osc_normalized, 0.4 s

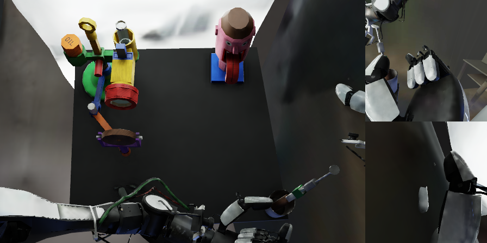R 513 -371 147, 75 66 1, -65 74 15, 24, tips 43 91 60, 44 42 66, 24 70 -1, 38 69 -17, 50 68 -32. L 240 -186 134, 57 -82 8, -81 -57 -10, 38, tips 22 -99 77, 22 -33 78, 20 -72 15, 37 -71 4, 53 -69 -8. Camera 150 -3 854, 37 -2 -93, -3 -100 0

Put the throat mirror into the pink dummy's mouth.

[0.000, 0.000, 0.000, 0.000, 0.000, 0.000, 0.36, 0.000, 0.000, 0.000, 0.000, 0.000, 0.000, 0.000, 0.000, 0.000, 0.000, 0.000, 0.000, 0.000, 0.000, 0.000, -0.101, 0.153, 0.158, 0.001, 0.001, -0.002, 0.08, 0.000, 0.000, 0.000, 0.000, 0.000, 0.000, 0.000, 0.000, 0.000, 0.000, 0.000, 0.000, 0.000, 0.000, 0.000]
